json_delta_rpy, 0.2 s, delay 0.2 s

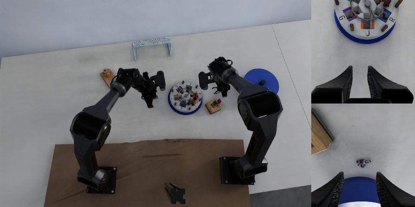R 377 -290 78, 2 -34 -94, 100 -3 3, 48. L 349 33 83, 3 -39 -92, -100 -8 0, 24. Camera -11 44 991, 33 -1 -95, -7 -100 -1

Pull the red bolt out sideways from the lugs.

{"right": {"position": {"x": -5.9, "y": 17.6, "z": 6.6}, "rotation": {"roll": 2.3, "pitch": -0.8, "yaw": -7.2}, "grip": 0.38}}
